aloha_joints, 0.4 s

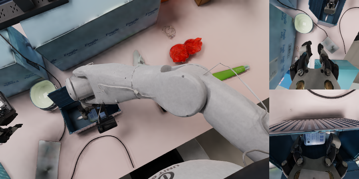R joints 0 -109 -46 -42 -103 -41 -45, 375 116 31, -20 14 -97, 4 99 13, 90. L joints -14 -19 20 -88 23 -57 -33, 429 340 208, 10 -42 -90, -97 -23 0, 20. Camera 238 11 919, 15 -8 -98, -46 -89 0
[-0.238, -0.340, 0.349, -1.535, 0.400, -1.000, -0.582, 0.17, -0.001, -1.911, -0.808, -0.736, -1.797, -0.714, -0.783, 0.75]

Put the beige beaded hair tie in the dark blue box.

[-0.238, -0.340, 0.349, -1.535, 0.400, -1.000, -0.582, 0.17, 0.204, -1.835, -0.715, -0.958, -1.737, -0.801, -0.762, 0.75]
